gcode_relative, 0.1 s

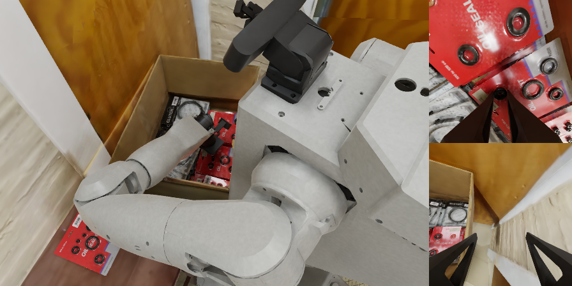R 469 -430 212, 78 3 -63, 33 -87 37, 89. L 367 -141 -126, -8 -17 -98, -99 11 6, 24. Camera -14 342 979, 31 -40 -86, -79 -61 0

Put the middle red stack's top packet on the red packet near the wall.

T2 G91 G1 X-1.4 Y0.5 Z6.8 A-0.5 B0.0 C-0.2 S0.0
